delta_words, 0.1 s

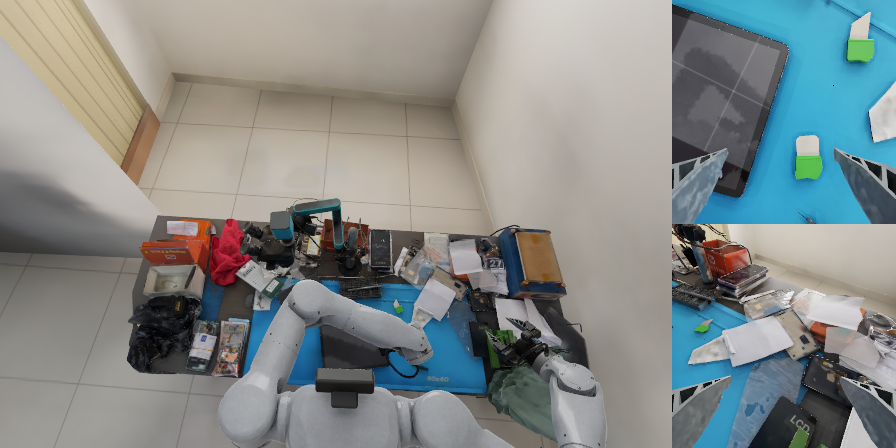R 520 1112 222, -39 56 73, 87 -3 49, 82. L 202 1216 188, -6 99 16, 91 -1 41, 83. Camera 1273, 0 88 47, 100 0 0

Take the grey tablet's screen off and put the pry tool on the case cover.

L right 9 down 4 near 3 tipnear 1 ccw 1
